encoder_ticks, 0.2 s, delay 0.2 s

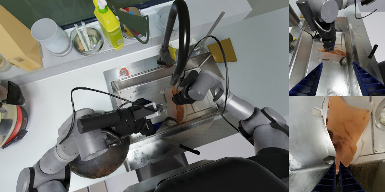R joints -24 -44 28 -105 -54 91 -37, 283 -215 112, -1 14 -99, -26 -96 -13, 9. L joints -42 45 -27 -135 80 72 103, 253 -50 382, 0 -80 -60, -100 0 0, 70. Camera 217 22 937, 21 -7 -97, -32 -95 0
1778,1546,2364,852,1437,3079,1623,9,1572,2557,1741,512,2955,2864,3222,70

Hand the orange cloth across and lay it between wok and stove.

1783,1457,2306,741,1320,3102,1595,0,1572,2557,1741,512,2955,2864,3222,70
